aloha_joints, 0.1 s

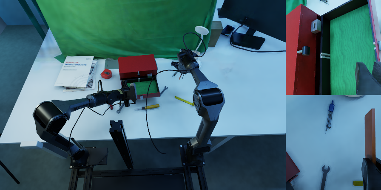R joints 10 105 -88 -16 59 43, 440 -281 168, 36 -20 -91, -48 -88 0, 4. L joints -44 89 -48 -20 2 77, 314 15 144, 56 -55 -62, -78 -9 -62, 15. Camera -199 -25 914, 54 -1 -84, -2 -100 0
[-0.775, 1.553, -0.829, -0.357, 0.033, 1.352, 0.15, 0.172, 1.826, -1.544, -0.285, 1.027, 0.750, 0.04]

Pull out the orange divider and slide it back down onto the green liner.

[-0.747, 1.522, -0.854, -0.328, 0.117, 1.245, 0.42, 0.226, 1.794, -1.503, -0.282, 1.014, 0.736, 0.00]
